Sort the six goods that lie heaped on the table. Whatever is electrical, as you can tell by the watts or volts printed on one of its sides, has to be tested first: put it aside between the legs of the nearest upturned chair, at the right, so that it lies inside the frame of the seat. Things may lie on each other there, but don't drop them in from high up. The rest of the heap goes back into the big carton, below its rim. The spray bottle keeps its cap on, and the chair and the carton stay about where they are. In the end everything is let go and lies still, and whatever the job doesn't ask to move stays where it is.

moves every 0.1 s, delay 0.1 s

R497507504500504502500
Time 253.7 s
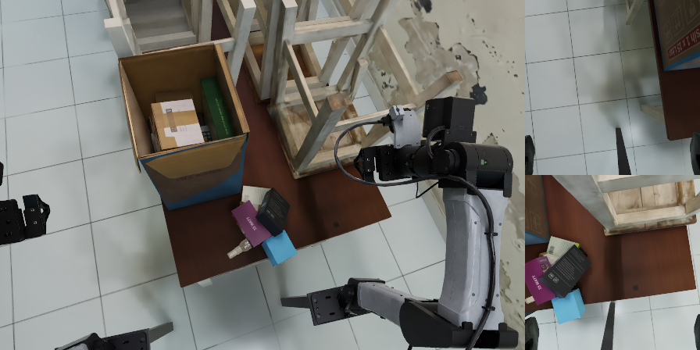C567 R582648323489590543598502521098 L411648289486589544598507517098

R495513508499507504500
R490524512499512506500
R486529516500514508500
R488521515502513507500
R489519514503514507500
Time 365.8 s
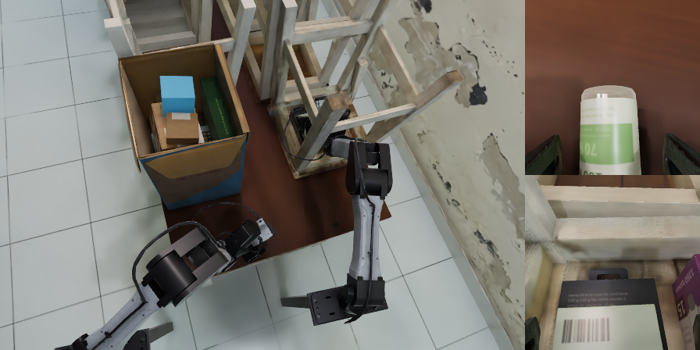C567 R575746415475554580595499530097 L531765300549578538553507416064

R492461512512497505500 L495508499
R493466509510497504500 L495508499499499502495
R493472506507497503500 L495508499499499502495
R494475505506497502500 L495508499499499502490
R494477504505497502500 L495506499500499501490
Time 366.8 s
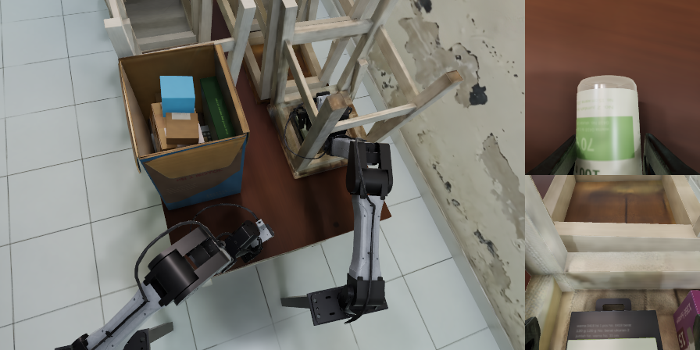C567 R573739418471544585595500532097 L530767299548579537553507416039

R498494500 L499500500500499501490
R499504498 L499500500500499500490
R500509497 L499500500500500500495
R501508498 L499500500500500500495
R501507498 L499493499500500501495
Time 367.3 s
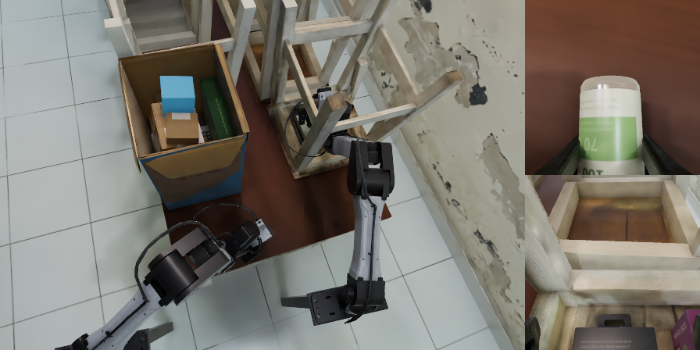C567 R573735419470541586594499533097 L530767299548579537554507416035

R501507498 L498486499500500501505
R501507498 L498478499
R501506498 L498471499
R501506498 L499465500
R501506499 L501465502
R501505499 L501469502
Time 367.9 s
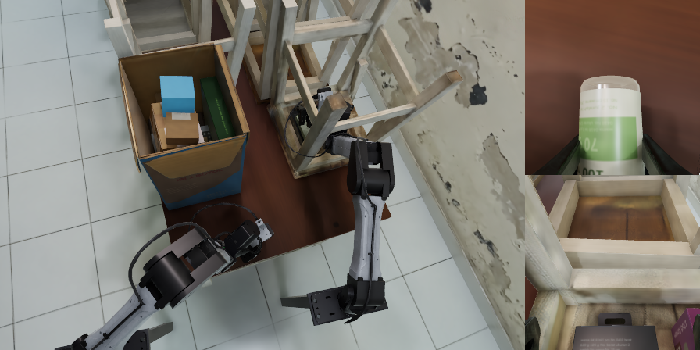C567 R573735419470542586594499533097 L530763299547580537554507416035

R501505499 L499475500
R501505499 L498478498
R501504499 L498478498
R501504499 L499476500
R501504499 L500475501
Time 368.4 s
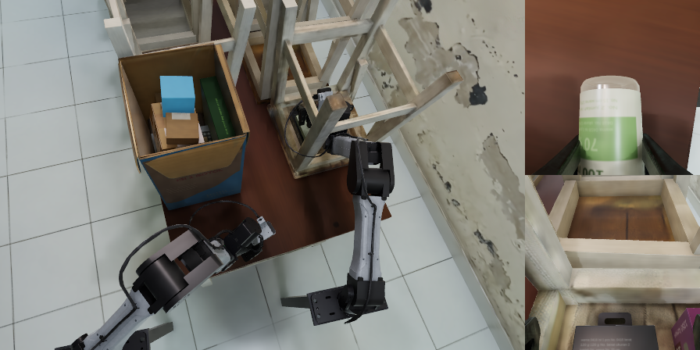C567 R573735419470542586594499533097 L530758299547580537554507416035

R501504499 L500477500
R501504499 L500480500
R501504499 L499483500
R501504499 L499485499
R501504499 L499484500
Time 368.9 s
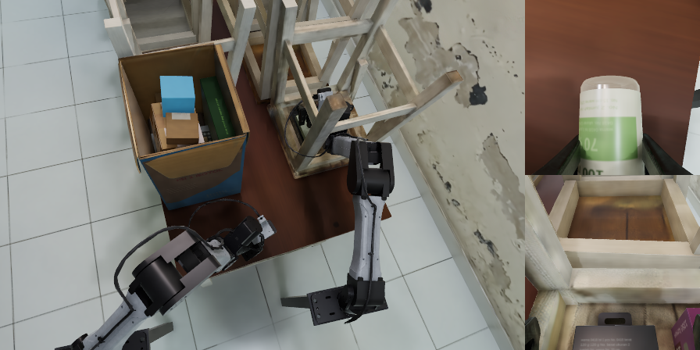C567 R573735419470542586594500533097 L530756299547580537554507416035

R501504499 L499484500
R501504499 L501485501
R501503500 L501490501
R501503500 L500497500
R501503500 L498503498
